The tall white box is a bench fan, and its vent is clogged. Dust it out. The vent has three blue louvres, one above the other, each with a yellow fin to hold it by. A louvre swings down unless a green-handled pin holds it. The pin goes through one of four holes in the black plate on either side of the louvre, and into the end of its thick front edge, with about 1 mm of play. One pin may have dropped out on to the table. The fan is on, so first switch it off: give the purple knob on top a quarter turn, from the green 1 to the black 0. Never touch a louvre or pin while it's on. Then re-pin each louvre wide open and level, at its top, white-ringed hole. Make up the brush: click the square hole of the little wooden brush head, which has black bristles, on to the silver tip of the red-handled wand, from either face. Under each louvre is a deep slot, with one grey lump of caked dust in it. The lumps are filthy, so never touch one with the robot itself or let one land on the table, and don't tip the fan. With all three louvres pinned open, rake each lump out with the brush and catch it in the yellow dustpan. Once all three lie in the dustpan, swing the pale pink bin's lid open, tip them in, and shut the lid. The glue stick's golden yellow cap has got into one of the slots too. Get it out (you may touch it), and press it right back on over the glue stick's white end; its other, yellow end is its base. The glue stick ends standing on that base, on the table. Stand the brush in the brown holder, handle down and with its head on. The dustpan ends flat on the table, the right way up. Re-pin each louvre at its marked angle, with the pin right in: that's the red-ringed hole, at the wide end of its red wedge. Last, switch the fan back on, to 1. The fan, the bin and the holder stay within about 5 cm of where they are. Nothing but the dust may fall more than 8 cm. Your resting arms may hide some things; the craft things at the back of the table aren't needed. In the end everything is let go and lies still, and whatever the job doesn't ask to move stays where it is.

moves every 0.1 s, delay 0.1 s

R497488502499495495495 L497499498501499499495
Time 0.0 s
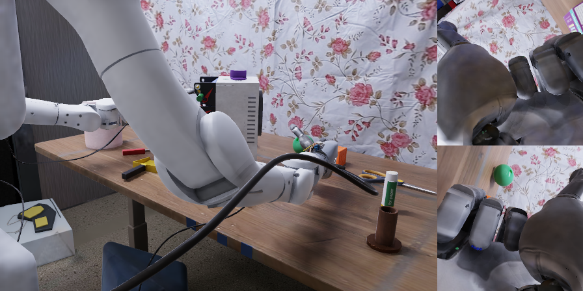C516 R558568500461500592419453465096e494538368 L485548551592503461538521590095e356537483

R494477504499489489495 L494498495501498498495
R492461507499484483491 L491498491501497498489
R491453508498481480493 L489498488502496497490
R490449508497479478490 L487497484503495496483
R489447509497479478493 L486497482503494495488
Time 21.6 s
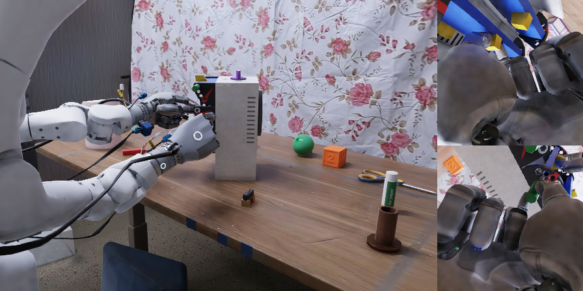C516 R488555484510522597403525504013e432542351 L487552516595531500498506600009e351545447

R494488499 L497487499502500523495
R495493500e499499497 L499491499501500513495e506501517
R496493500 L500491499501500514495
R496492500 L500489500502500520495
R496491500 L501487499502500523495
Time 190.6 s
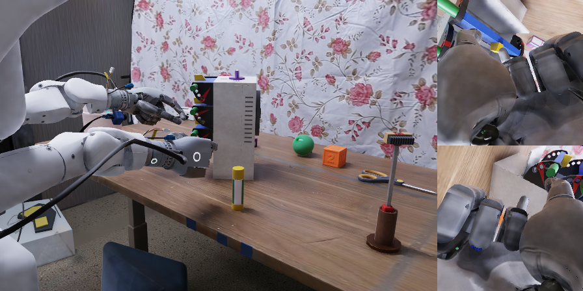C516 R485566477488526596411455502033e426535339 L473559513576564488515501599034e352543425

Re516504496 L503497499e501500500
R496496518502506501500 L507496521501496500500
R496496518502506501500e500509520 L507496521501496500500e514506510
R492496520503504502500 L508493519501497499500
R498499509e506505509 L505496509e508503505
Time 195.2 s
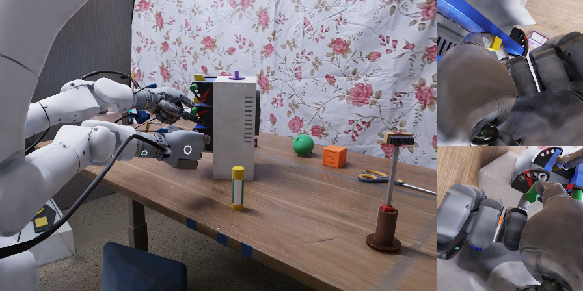C516 R483564488498523597412454509012e433542350 L486561521576565493509500600008e366547432

R505512495 L498511500498501479496
R504513496 L499512500498501476496
R503513496 L500513499498500476496
R503511497e494498499 L501513499498500476496
R503509498e493498500 L502511499498501481496
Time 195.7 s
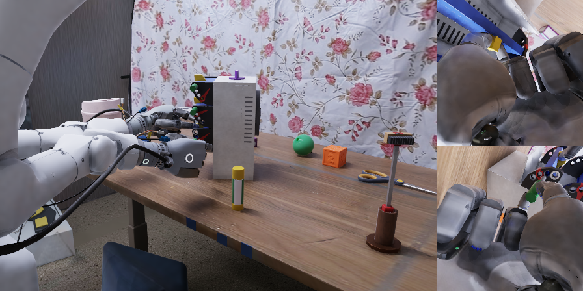C516 R484568486498523597412453509012e432541349 L486565521595530491509501600008e364547433

R503508497 L502509500499501486496
R502506497 L501505500500501493496
R501503498 L501503500
R500502498
R500502498
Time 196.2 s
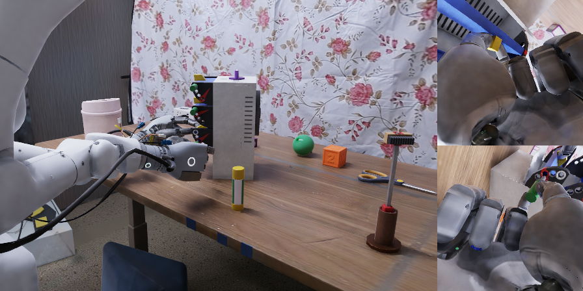C516 R485570486498523597412453509012e430541349 L486567521599513490510500600008e368548439

hold
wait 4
R501501503499499501490
R501500506
R503497508499499500490
R502496506e506503504 Le500500500
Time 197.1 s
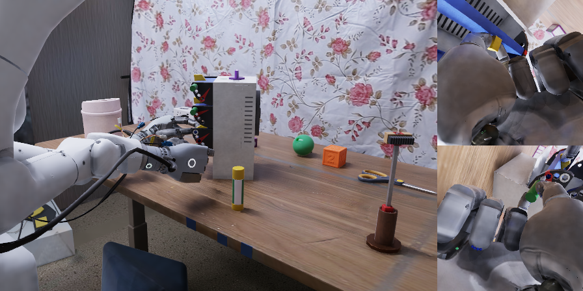C516 R485572486497525597413452509012e430541349 L486568521599513490510500600008e368548439

R502496505
R501497507
R501498509
R500499507
R500499504e504502503 Le500500500
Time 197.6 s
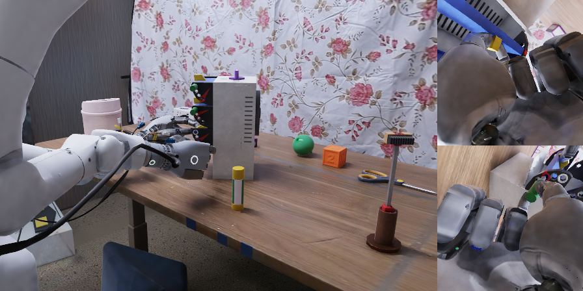C516 R486571489496525597412453509012e432542351 L486568521599513490510500600008e368548439

R500499505
R500499508
R500500508
R500500505e504502504 Le500500500
R500500505
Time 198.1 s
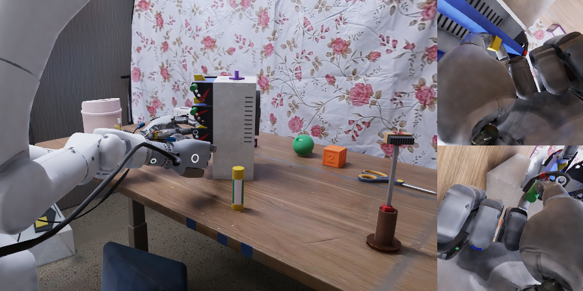C516 R487571491496525597413452509012e433543353 L486568521599513490510500600008e368548440

R500500507
R500500507
R500500504e504502504 Le500500500
R500500505
R500500507
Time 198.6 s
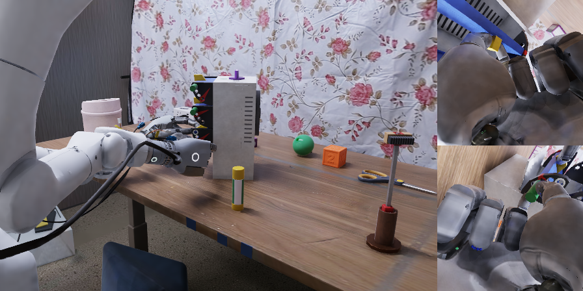C516 R487571493496525597413452509012e435544355 L486568521599513490510500600008e368548440

R500501506e503502505 Le500500500
R500501504
R500500505
R500500507
R500501506
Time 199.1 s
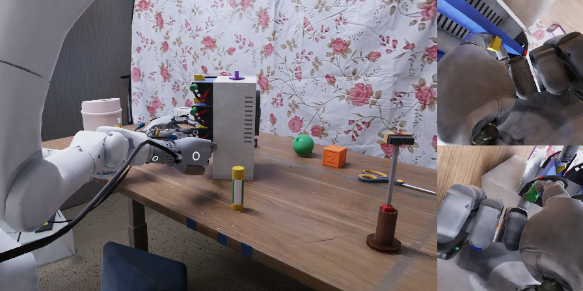C516 R487570495496525597412453509012e436545357 L486568521599513490510500600008e368548440

R500500500
hold
hold
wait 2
R500500502 L500501499500500500522
R500500502e503501502 L500501499500500500522e500500499
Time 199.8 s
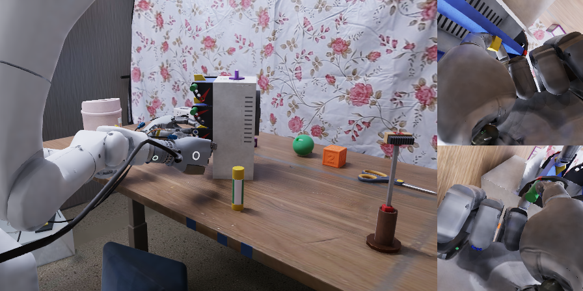C516 R487570496496525597412453509012e436545357 L486568521599514490510500600009e368548440

R500500504 L500500499500500500515
R500500504500500500519 L499498501
R500500504500500500519 L499498501
R500500503500500500512 L499498501
R500499502 L499498501
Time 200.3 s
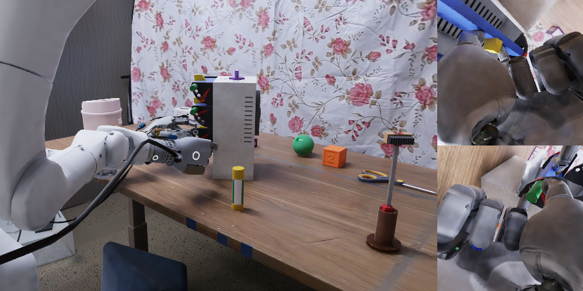C516 R487571496497525597413452509025e436545358 L487568521598515489511500599025e368548440

L499498501
L499498501
L499498501
R499500488 L485497503
R497500475 L471497504
R495484472500500494500 L465479502500499505500
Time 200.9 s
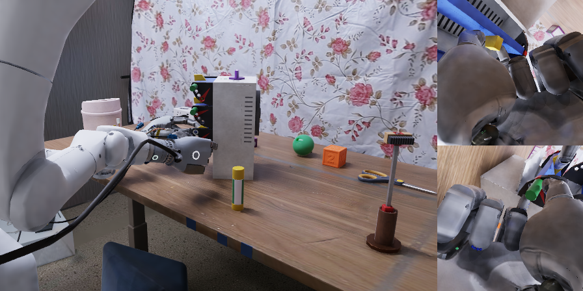C516 R487570494497525597412453509026e436544356 L484568521599514489511500599025e366548438

R493466476500500489500e486490476 L467460499501499509500
R492455486500500487500e485491484 L480444495502499508500
R493476493500500495500e496496492 L491466497502499505500e486494484
R494475496501500494500 L498465496502500504500
R495476497500500492500 L501471495500500505500
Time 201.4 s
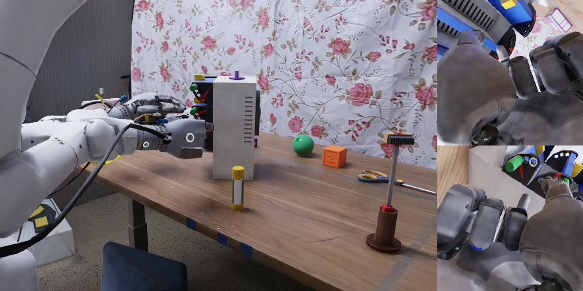C516 R485557486501525597406467510026e433542348 L474553520596526491509501600025e355544428

R496482500501500496500e504501499 L501475497e499498493
R497487500501500497500 L502483497501500502500
R499490499 L501491498
R499494500 L501491498
hold
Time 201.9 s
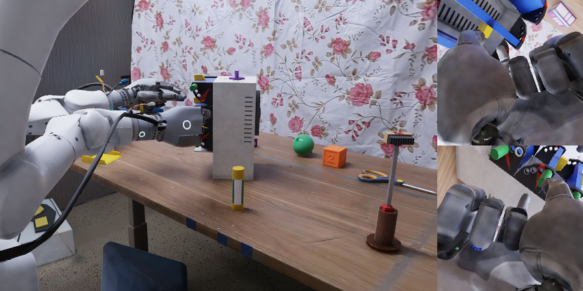C516 R483550485503525597404473510026e435542347 L475544519595531491509500600025e355544426

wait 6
R501500512 L512502500
R501500524 L524503500
R502499528 L529502499
R501498517e506506517 L517500500e512503505
R501499515 L515501499
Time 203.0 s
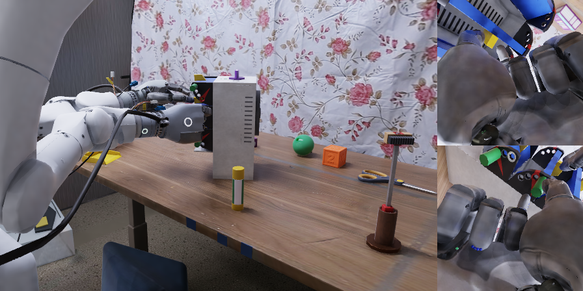C516 R484549493503524597404474510026e435544354 L482545518595531491509500600025e359545427

R500500510 L509501500
R500500505e496500506 L506499500
R500501501499501501473 L501499502500499500474
R500502500499501501473 L501500502500499500474
R500502500500500501491 L501499500500500499495
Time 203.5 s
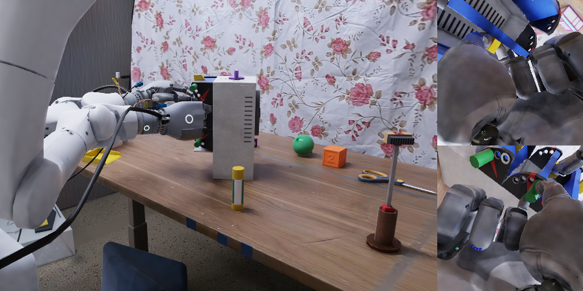C516 R484549496504525597404474510012e436545357 L485546519595531492509500600008e362545428

R499502499500500500491 L501499500500500499495
R499502499500500500491 L501499500500500500495
R499502499
R499502499
R499502499
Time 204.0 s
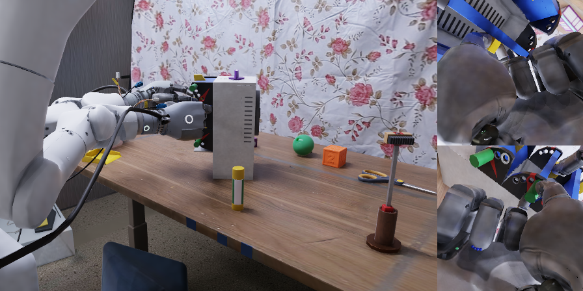C516 R484549496504524597404474510012e435545357 L485546519595531492509501600008e362545428

R499502499
R499502500
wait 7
R499501489 L501499499
R498502478 L501499499500501501495
R497502475 L501498499500501502495
R498501479 L501498499
R501501487 L501501499500501495495
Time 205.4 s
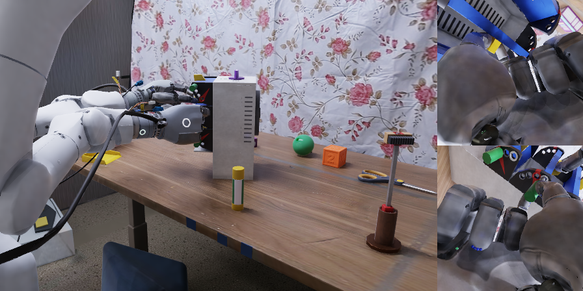C516 R483550489503525597404474510012e435543351 L485545519594532491509501600008e362545428

R504500493 L500504499500501489495
R505501496 L500506499499501485495
R505503497 L500507499499501483495
R505503497 L501506499500501486495
R505501497e493498499 L501505499500501490495
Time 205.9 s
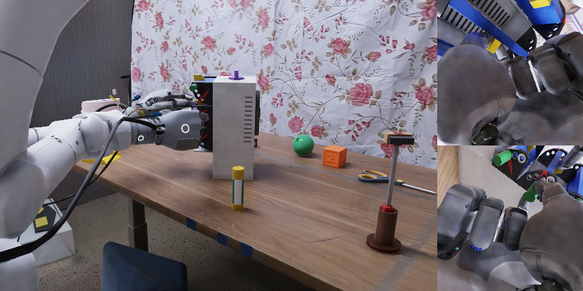C516 R483552487503525597404474510012e435542348 L485548518599511491509501600008e363546430

R504499498e493498499 L501502499500501495495
R504498499
R504497500
R503496500
R503496500
R503496500
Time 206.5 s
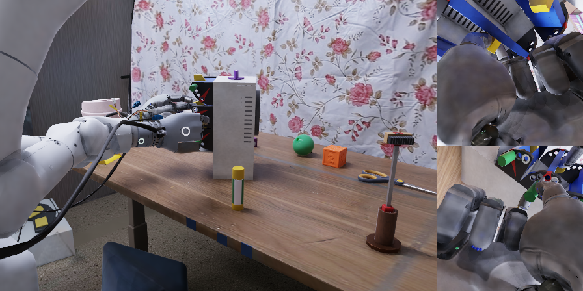C516 R483554486503525597404474510012e433542347 L485549518599504490510501600008e365547432

R503496500
R503495500
R503495500
R503495500
R503495500
R503495500
R503496500
R503496500
R502497500
R502498500
R502498500
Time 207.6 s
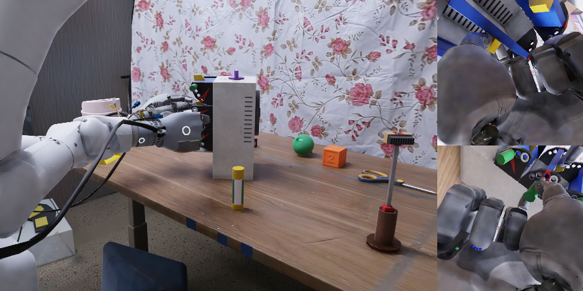C516 R483553486503525597404474510012e433542348 L485549518599504490510501600008e365547432

R502498500
R501498500
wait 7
R502499503499499500491
R502498505498499500491
R502496507497498500491
R501497506
R500497507
R499499508
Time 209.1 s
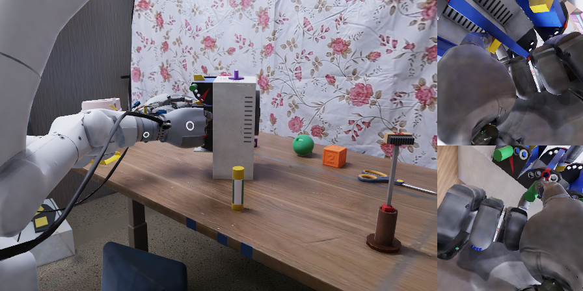C516 R485552488502528596404474510012e434542349 L485549518599504490510501600008e365547432

R498500506e506503505 Le500500501
R498501504
R498501506
R500500500500500500491
R500500500
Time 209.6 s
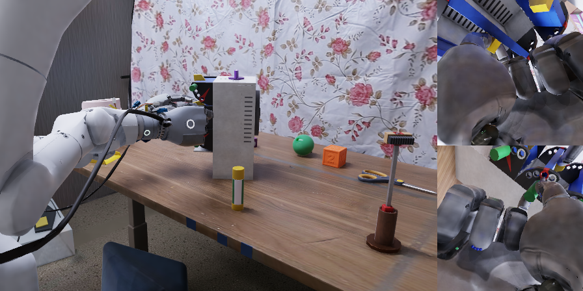C516 R485551489503528596404475510012e435543351 L485549519599505490510501600008e365547433

R499500499
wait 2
R499502500
R499502500
R498503498
R497503496
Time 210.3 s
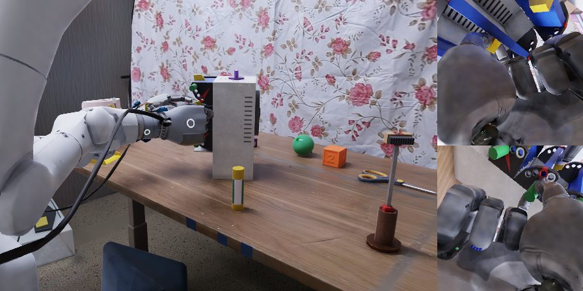C516 R485551489503528596404475510012e435543351 L485549519599505490510501600008e365547433

R496505496
R496504498
R497504499
R497504500
R498503500
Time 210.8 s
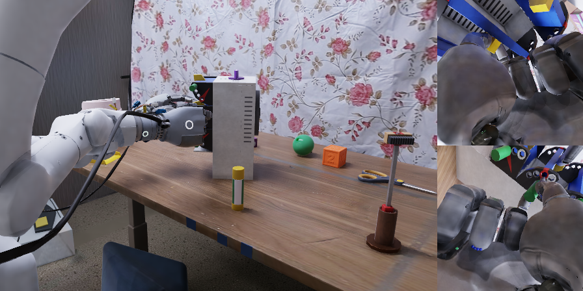C516 R484551488503527596404475510012e435543350 L485549519599504490510501600008e365547433

R498503500
R498502500
R498502500
R498502500
R498502500
R498502500
R498502500
R499502500
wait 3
R500501502
R500500504
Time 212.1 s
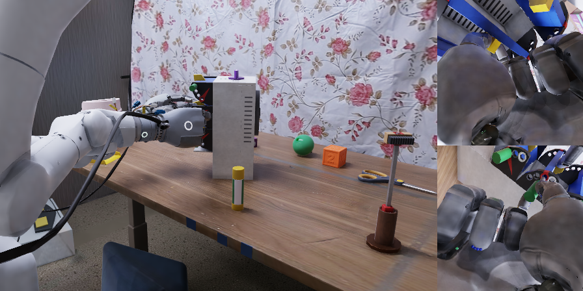C516 R484552489502528596404475510012e435543350 L485549519599504490510501600008e365547433

R501499507
R502497509
R502498509
R500499510
R500500507e503502506 Le500500500
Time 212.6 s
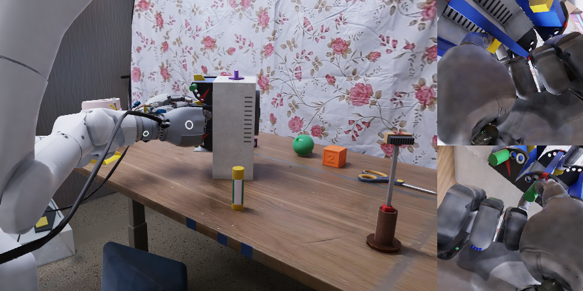C516 R484552491503528596404475510012e435544353 L485549519599504490510501600008e365547433

R500500505
R500500506
R500500508
R500500508
R500500508
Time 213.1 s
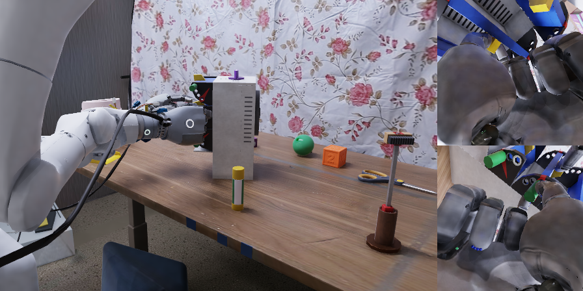C516 R485552494503528596404475510012e436544355 L485549519599505490510501600008e365547433

R500500509
R500500507
R500500504
R500500502
R500500502
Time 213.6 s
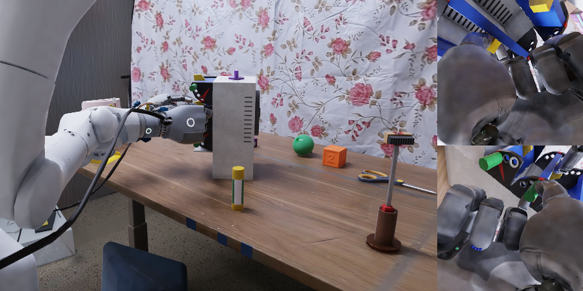C516 R485552496503528596404475510012e436545358 L485549519599505490510501600008e365547433

R500500500
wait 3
R500500501 L501500499500500500522
R500500502 L501500499500500500522
R500500502500500500520 L501500499500500500515
R500500502500500500520 L498501503
R500500502500500500514 L498501504
L498501503
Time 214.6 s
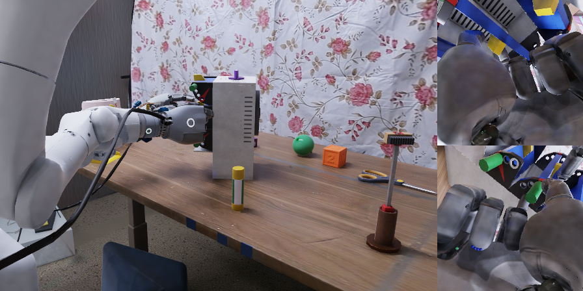C516 R485552497503528596404475510026e436545358 L486549517599504489511501599025e364547433

L498501503
L498501503
L498501503
R499500489 L481499505500499501500
R498500478 L465497506500499503500
R497486472501500495500 L465482508502498516500
R498471473502500490500 L474465508503498527500
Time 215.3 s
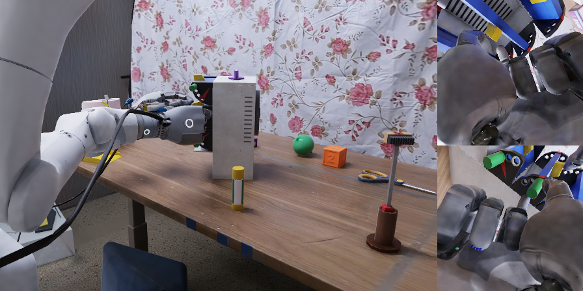C516 R484551492503528596403476510026e436544354 L479548519599511489511501599025e360546432

R497462482503500488500e496494482 L486447507504498527500
R496463490503500489500e496496489 L496447506503499526500
R497474495502499493500 L504456502502500518500
R498481496501499494500 L507460501503500510500
R499490497501500497500 L506481499501500505500e505504524
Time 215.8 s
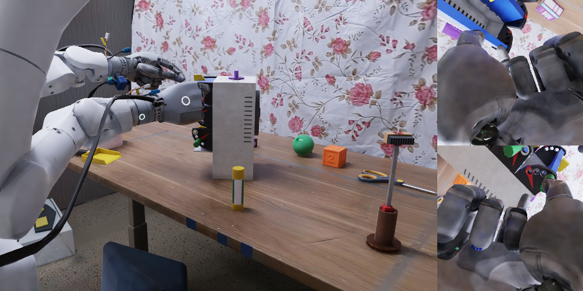C516 R483536486507523597401493509026e436542347 L474531522584553493508501600025e356546435

R499495499 L504490498e500501512
L502498499
hold
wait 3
R501499512 L512503499500501499500
R502499524 L523507499
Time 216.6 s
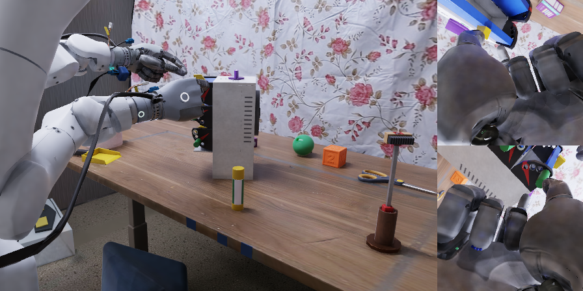C516 R483534486508522597401494509026e437542347 L476527522583555493508500600025e358547440

R503499528 L527509498
R502499525 L524507498
R501500515 L514503498
R500500506 L505501499
R500501501499501499472 L500500501500500500474
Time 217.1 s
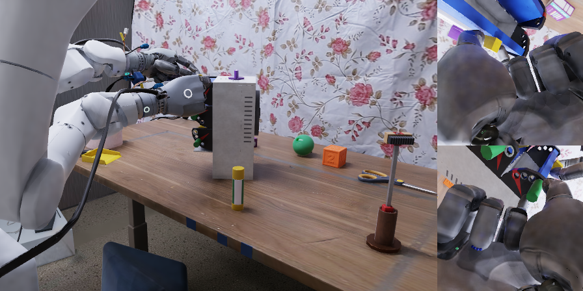C516 R484533495508522597401494509026e437545357 L485530521583555492509500600025e363548442

R500501501499501500472 L500500501500500500474
R499501501500500500490 L500501500500500500495
R499501500500499500490 L500501500500501500495
R499501500500499500490 L500500499500501500495
L500500499
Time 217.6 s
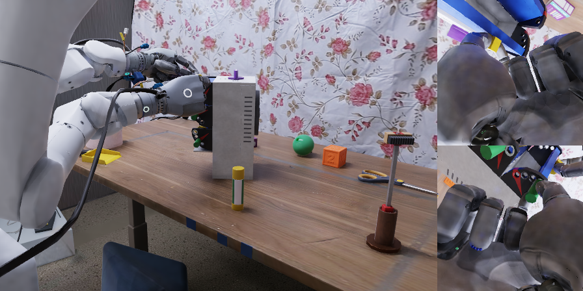C516 R484533495509522597401495510013e437545357 L485530522583555492509500600008e363548443

L500501500
L500501500
L500500499
L500500499
L500501500
L500501500
L500500499
L500500499
R498501490 L501500499500500501495
R497501479 L501500499500500502495
R498501483e504497484 Le501500503
R499502486
R498501485 L501500499500500502495
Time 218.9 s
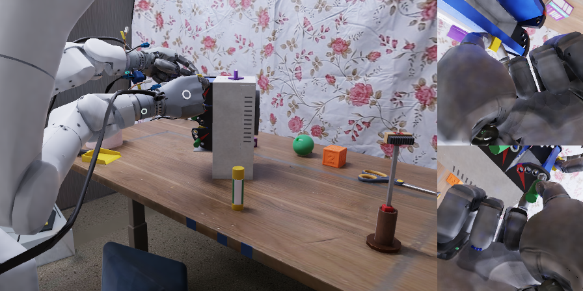C516 R483533490508522597401494509012e437544351 L485530522583556493509500600008e363548443

R501503488 L500503499499500494495
R504504493 L499507499499501485495
R508506496e489497498 L497511499498500480495
R509509496e487496499 L497512499497500478495
R510513495 L499513499497500477495
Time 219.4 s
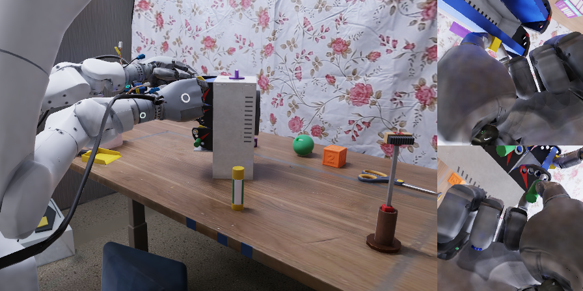C516 R483535487506522597400494508012e437543348 L485532522592537491509500600008e361547437

R510513496 L500513499498500477495
R510511497 L502513499498500477495
R509509496e493498500 L504512499498501477495
R508506497e490498501 L505512499498501477495
R507507497 L506512499498500477495
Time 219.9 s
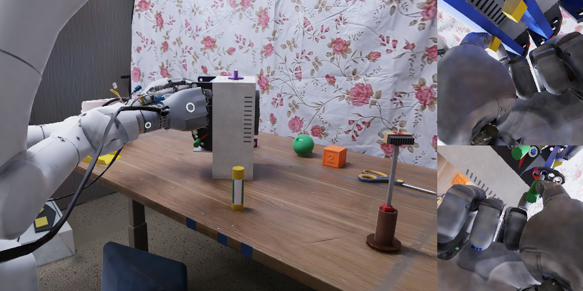C516 R485540486506522597400494508012e435542347 L485537521599496491509500600008e365547436

R507506497 L506510499498500482495
R506505497 L506508499498501486495
R505503498 L504504499499501493495
R504502498e495499501 L503503499
R504501498e494499501 L502502499
